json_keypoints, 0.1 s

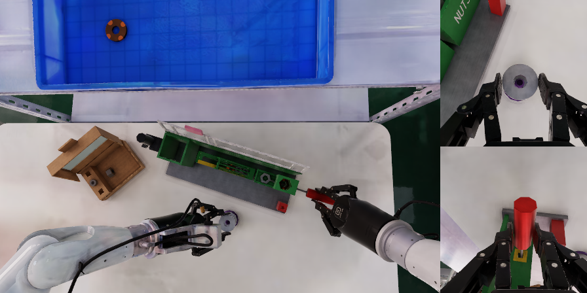R 433 -157 92, 26 35 -90, -95 26 -17, 22. L 350 70 85, 6 -59 -81, -100 -9 -1, 43. Camera 470 4 870, 10 11 -99, 5 -99 -11
{"right": {"points": [401.6, -198.7, 199.8, 452.7, -162.2, 95.4, 413.2, -151.3, 88.2]}, "left": {"points": [343.4, 140.8, 181.7, 318.8, 67.6, 84.7, 381.4, 73.1, 85.0]}}

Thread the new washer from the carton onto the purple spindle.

{"right": {"points": [403.4, -194.5, 200.6, 444.4, -155.2, 94.5, 425.4, -150.0, 90.9]}, "left": {"points": [343.5, 140.7, 181.0, 340.4, 69.4, 84.0, 360.3, 71.1, 84.1]}}
